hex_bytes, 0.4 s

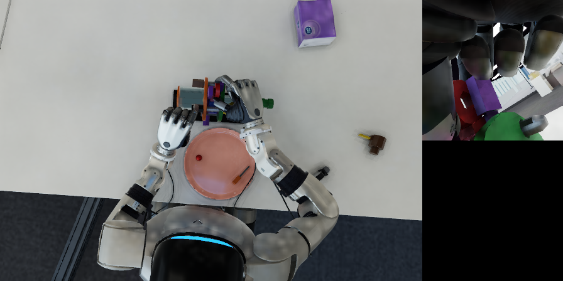R 14 732 205, -77 53 36, -9 47 -88, 32, tips -13 -75 125, -14 -120 124, -1 -82 78, 13 -84 74, 29 -88 66. L -37 773 172, 72 22 66, 9 -97 22, 17, tips 22 76 131, 19 105 130, 20 80 83, 32 82 74, 44 86 63. Camera 899, 0 99 12, 100 0 0

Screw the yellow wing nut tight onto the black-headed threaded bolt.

7F38107FA83D7FE7C780A800800800800800800800800800800800800800800800800800800800800800FFF800800800800800800800800800800800800800800800
